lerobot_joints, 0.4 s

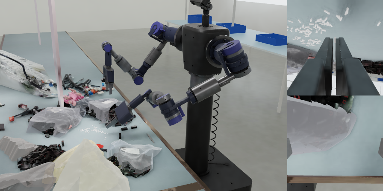R joints 119 -70 -68 -105 12 138 -5, 421 -467 123, 1 0 -100, 1 -100 0, 90. L joints 27 89 14 -79 -13 77 66, 538 -43 51, 75 -16 -64, 10 99 -13, 2. Camera 941 1674 883, -32 -88 -34, -94 34 0
{"right_j1.pos": 118.8, "right_j2.pos": -69.9, "right_j3.pos": -67.9, "right_j4.pos": -105.1, "right_j5.pos": 12.1, "right_j6.pos": 138.3, "right_j7.pos": -4.7, "right_grip.pos": 100, "left_j1.pos": 27.1, "left_j2.pos": 88.8, "left_j3.pos": 13.7, "left_j4.pos": -79.1, "left_j5.pos": -12.6, "left_j6.pos": 76.8, "left_j7.pos": 65.6, "left_grip.pos": 3}

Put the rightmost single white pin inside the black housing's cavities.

{"right_j1.pos": 118.8, "right_j2.pos": -69.9, "right_j3.pos": -67.9, "right_j4.pos": -105.1, "right_j5.pos": 12.1, "right_j6.pos": 138.3, "right_j7.pos": -4.7, "right_grip.pos": 100, "left_j1.pos": 37.6, "left_j2.pos": 90.4, "left_j3.pos": -0.6, "left_j4.pos": -75.8, "left_j5.pos": -2.3, "left_j6.pos": 78.4, "left_j7.pos": 27.6, "left_grip.pos": 0}
